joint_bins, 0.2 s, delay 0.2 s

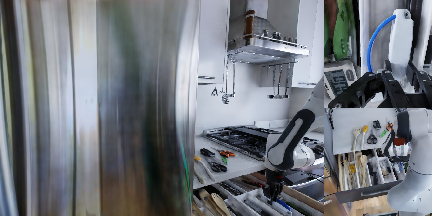R joints -10 14 5 -145 -1 161 -11, 453 -37 -98, -1 1 -100, -9 100 1, 27. Camera -43 724 427, 94 -33 -10, -33 -94 2

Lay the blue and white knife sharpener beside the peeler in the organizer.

128 131 127 129 128 131 128 0
